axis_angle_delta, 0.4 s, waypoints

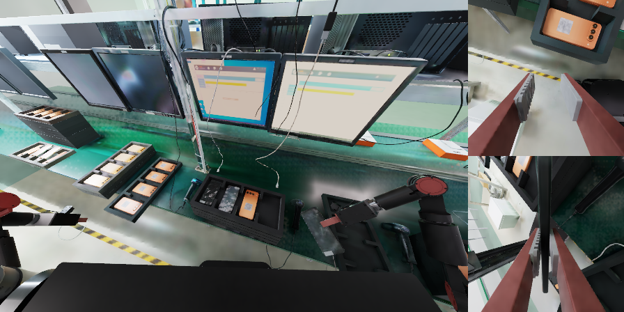R 313 -351 251, -4 58 -81, 39 -74 -55, 9. L 339 738 149, 35 1 -94, 3 -100 0, 30. Base. Head 0 41. Camera 108 -3 789, 73 2 -68, 3 -100 -1

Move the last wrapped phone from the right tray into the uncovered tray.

right position: 6.4 7.7 -2.1; rotation: 0.35 0.26 -0.90 22.5; gripper: 0.0
left position: 0.0 0.0 0.0; gripper: 3.0
base: 0.0 0.0 0.0
head: 0.0 -0.1
